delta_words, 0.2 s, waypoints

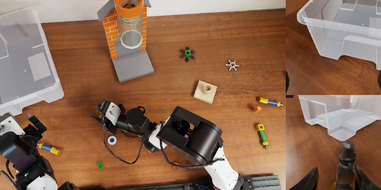R -164 819 257, -91 17 37, 37 -4 93, 40. L -412 760 190, -58 46 67, 76 1 65, 99. Camera 893, 0 93 37, 100 0 0

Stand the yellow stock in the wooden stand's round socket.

R right 11 down 26 near 2 tipnear 3 tipright 3 close 1
